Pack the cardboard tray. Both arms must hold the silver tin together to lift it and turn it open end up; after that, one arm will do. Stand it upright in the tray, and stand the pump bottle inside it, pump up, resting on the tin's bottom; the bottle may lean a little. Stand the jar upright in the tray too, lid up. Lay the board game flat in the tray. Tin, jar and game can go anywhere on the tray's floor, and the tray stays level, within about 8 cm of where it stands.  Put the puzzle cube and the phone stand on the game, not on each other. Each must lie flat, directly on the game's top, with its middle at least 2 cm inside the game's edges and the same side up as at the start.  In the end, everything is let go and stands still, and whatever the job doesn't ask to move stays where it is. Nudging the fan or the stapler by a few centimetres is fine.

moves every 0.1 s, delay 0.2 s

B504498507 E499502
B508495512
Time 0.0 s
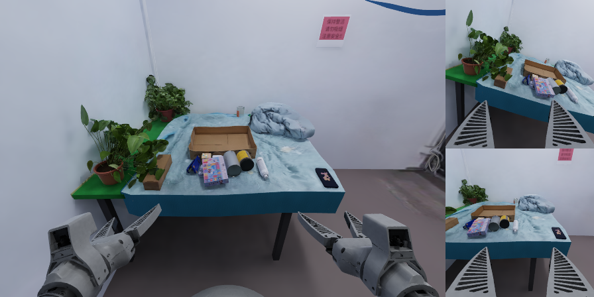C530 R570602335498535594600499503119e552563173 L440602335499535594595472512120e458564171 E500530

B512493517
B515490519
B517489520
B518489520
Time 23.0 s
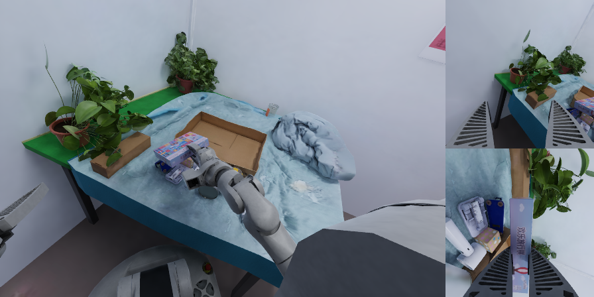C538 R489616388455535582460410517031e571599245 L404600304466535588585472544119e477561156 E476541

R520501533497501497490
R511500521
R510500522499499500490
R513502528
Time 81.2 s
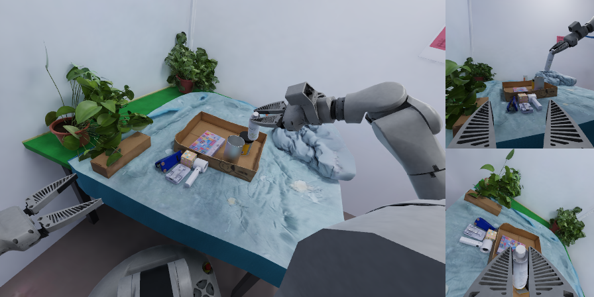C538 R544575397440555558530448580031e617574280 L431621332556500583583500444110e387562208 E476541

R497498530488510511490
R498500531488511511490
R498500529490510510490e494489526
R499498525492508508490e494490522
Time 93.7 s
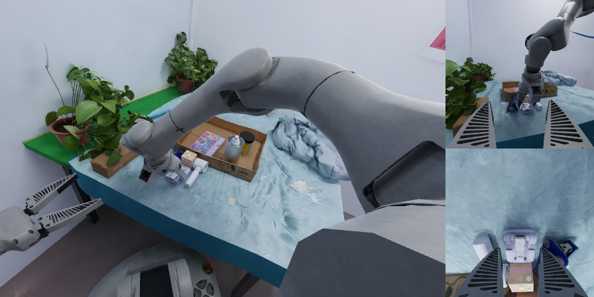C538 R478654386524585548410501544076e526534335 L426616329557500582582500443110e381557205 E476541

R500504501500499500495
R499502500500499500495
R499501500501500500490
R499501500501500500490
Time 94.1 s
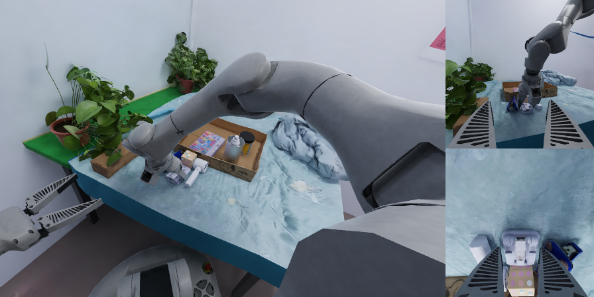C538 R479656387524585548410501544071e526536335 L426616329557500582582500443110e381557205 E476541

R499501501500500500490
R500501500500500500490
R500501500500499500495
R500501499500499500495
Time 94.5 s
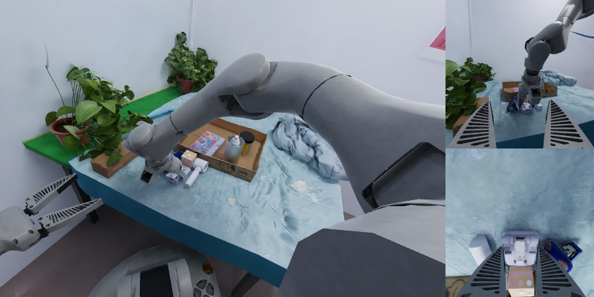C538 R478656387524584548410501544064e526536335 L426616329557500582582500443110e381557205 E476541

R498491494500500500495
R495482488500500500505
R496463493
R499450501
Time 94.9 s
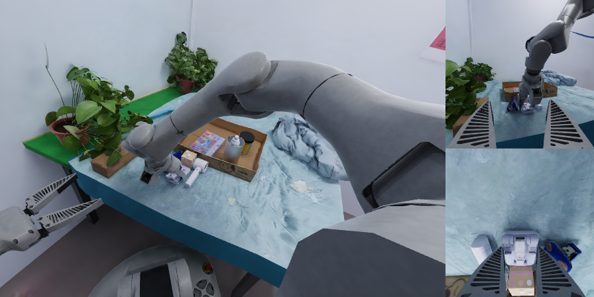C538 R478653385524584548410501543064e526532336 L426616329557500582582500443110e381557205 E476541

R503446512
R505448517502500501500e510456504
R504462514e507465501
R501473512
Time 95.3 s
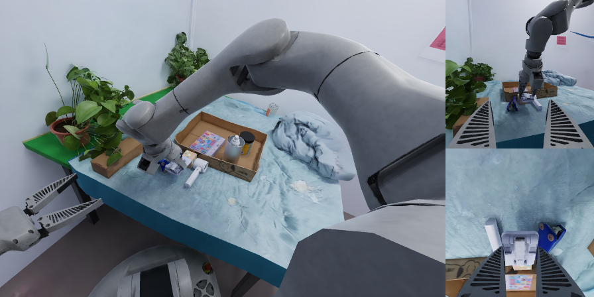C538 R479633387524584549410500543064e529519337 L426616329557500582582500443110e381557205 E476541

R500487506
R501495501
hold
hold
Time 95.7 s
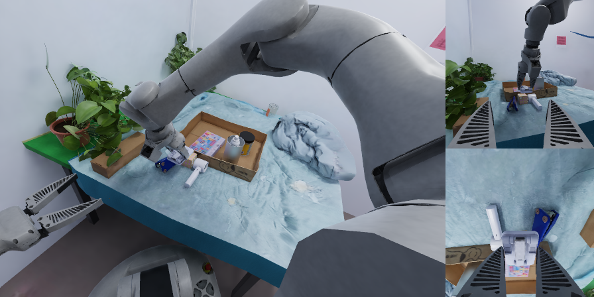C538 R479628390523584550410499543064e531513338 L426616329557500582582500443110e381557205 E476541

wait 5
R506500511500498502500
R513499522499497504500
R518497531500498505500
R518496534500498506500
R518496534500497506500
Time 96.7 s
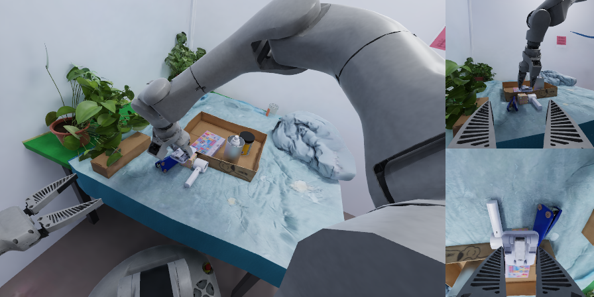C538 R484628396518585549409497541064e538512339 L426616329557500582582500443110e381557205 E476541

R512497523500498504500
R512498523
R514499530500498502500
R518499536
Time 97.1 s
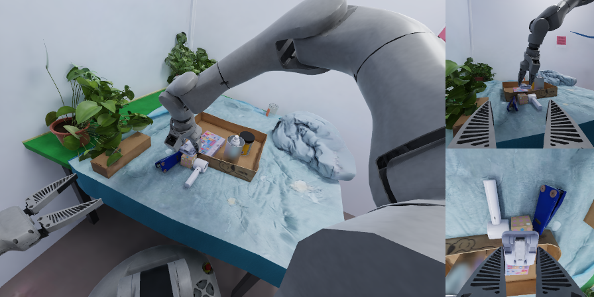C538 R490628405513587548408492538064e548510340 L426616329557500582582500443110e381557205 E476541

R512498525
R511500525500499498500
R513505530500499495500
R517506535500500494500
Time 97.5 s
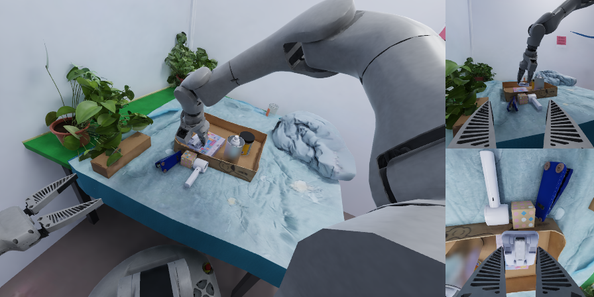C538 R496627418512587548407492537064e551513340 L426616329557500582582500443110e381557205 E476541

R510506522500500496500
R510512521502500495500
R511518524504500492500
R512520524504500492500
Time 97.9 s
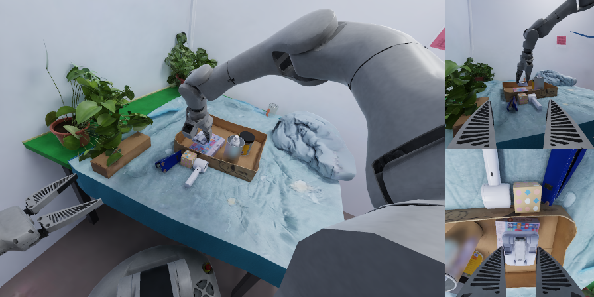C538 R500629427517586549407497538064e547518340 L426616329557500582582500443110e381557205 E476541

R504523510502500496500e490528498
R501523501
R501522497501500500500
R501516500
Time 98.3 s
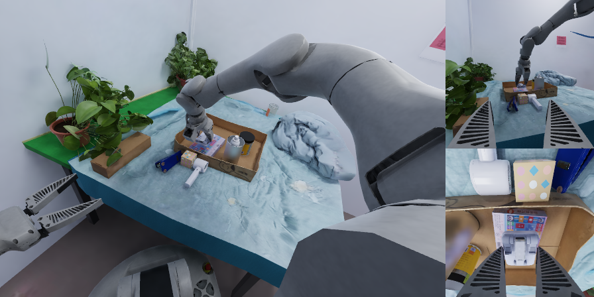C538 R503637433523583551408502538064e542526340 L426616329557500582582500443110e381557205 E476541

R499513499
R499511500501500501500
R500508502
R501507501
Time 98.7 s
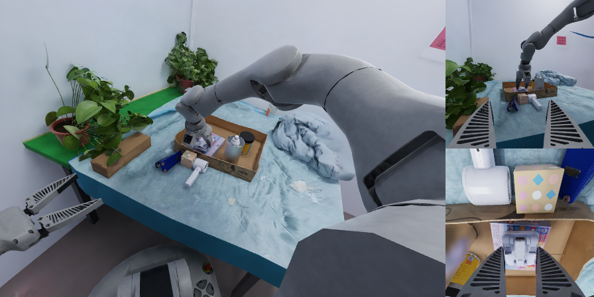C538 R503642432522582552408501538064e542530340 L426616329557500582582500443110e381557205 E476541

R500506501
R500506502502499500500
R499506502
R500505501
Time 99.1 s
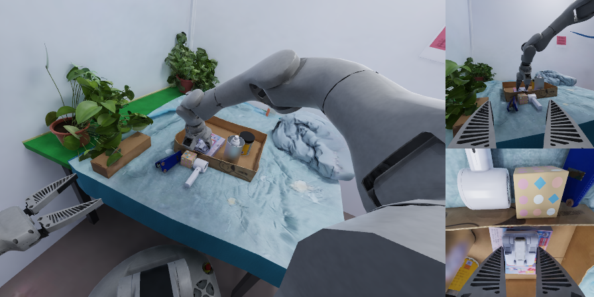C538 R503645432522582553408500538064e542532340 L426616329557500582582500443110e381557205 E476541

R501503501
R500501502
hold
hold
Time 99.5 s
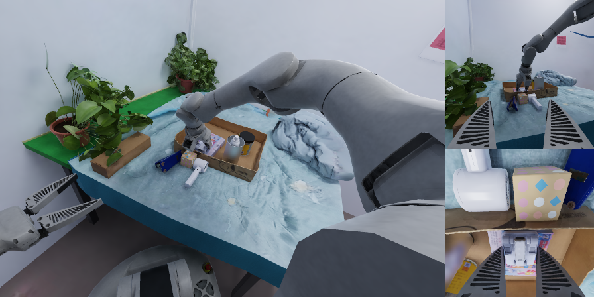C538 R503646432522582553407500538064e542533339 L426616329557500582582500443110e381557205 E476541

hold
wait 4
R500500500500500500518
R500500500500500500518
R500500500500500500512
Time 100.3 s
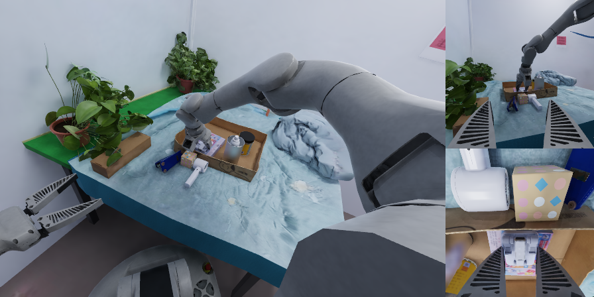C538 R503646432522582553407500538074e542533339 L426616329557500582582500443110e381557205 E476541

hold
hold
hold
hold
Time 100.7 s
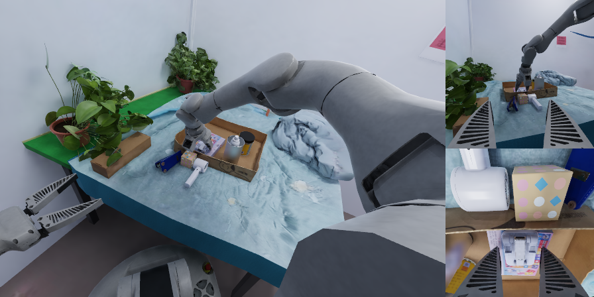C538 R503646432521582553407500538080e543531340 L426616329557500582582500443110e381557205 E476541

R500487499
R499475497
R492464487500499503495
R485461476500497505495
R483471469501498503490
R484483469501499500493
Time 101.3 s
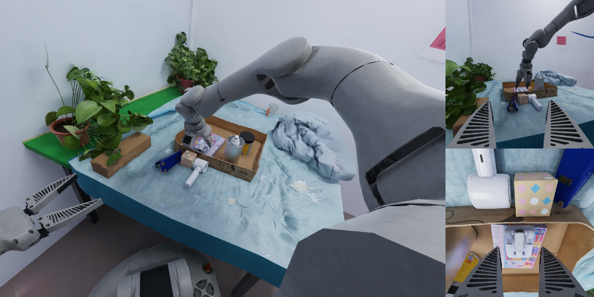C538 R500636426518582554406498535075e545524340 L426616329557500582582500443110e381557205 E476541

R483492466501499498500
R487494478
R486497477500500499500e492501499
R485498471500501498500e486502499
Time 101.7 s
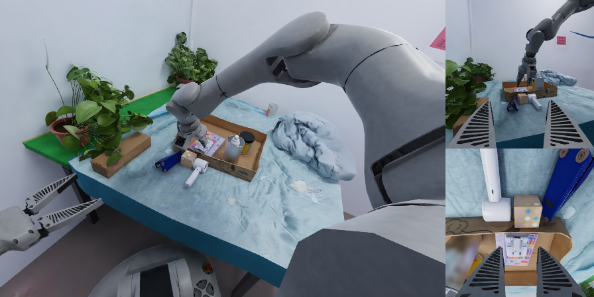C538 R494631415518581556406498533068e545517340 L426616329557500582582500443110e381557205 E476541

R483501467500501497500
R487501476
R489502479
R490503480498500500500
